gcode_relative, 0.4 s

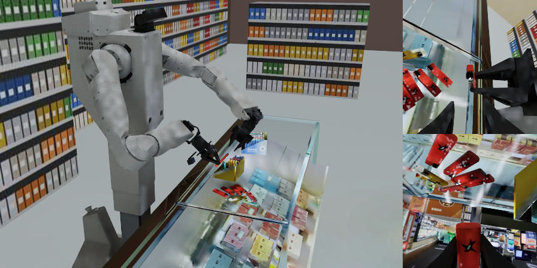R 445 -13 129, 75 -1 -66, -12 98 -15, 23. L 496 55 183, -25 -86 -44, -81 -6 58, 29. Camera 962 -1655 891, -32 88 -34, 94 34 0

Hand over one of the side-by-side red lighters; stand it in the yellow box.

T1 G91 G1 X1.0 Y1.4 Z1.2 A0.0 B0.1 C-0.1 S17.2
T2 G91 G1 X0.1 Y-13.2 Z-0.5 A-2.4 B2.6 C-3.6 S31.0
